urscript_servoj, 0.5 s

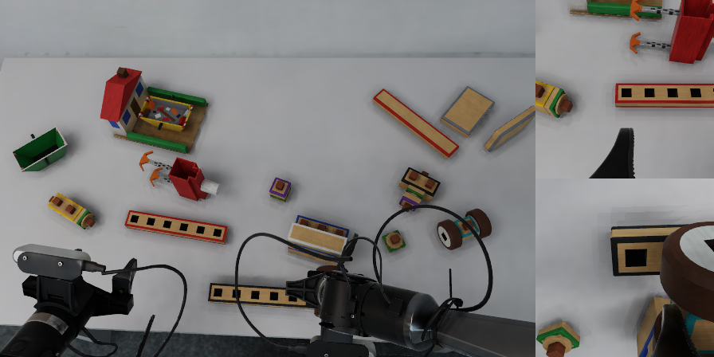R joints 67 89 -50 -19 50 -96, 159 -62 79, 27 1 -96, 6 100 2, 31. L joints -8 21 -21 -1 42 2, 174 272 180, 76 -12 -63, -18 -98 -2, 77. Camera 1 -6 849, 41 6 -91, 1 -100 -6
servoj([1.1731, 1.5620, -0.8724, -0.3390, 0.8741, -1.6841]) # right
rq_move(176) # right
servoj([-0.1342, 0.3751, -0.3580, -0.0229, 0.7302, 0.0352]) # left
rq_move(58) # left

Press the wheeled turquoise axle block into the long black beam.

servoj([1.1853, 1.5737, -0.8564, -0.3596, 0.8594, -1.6670]) # right
rq_move(255) # right
servoj([-0.1253, 0.3758, -0.3446, -0.0181, 0.7405, 0.0271]) # left
rq_move(57) # left
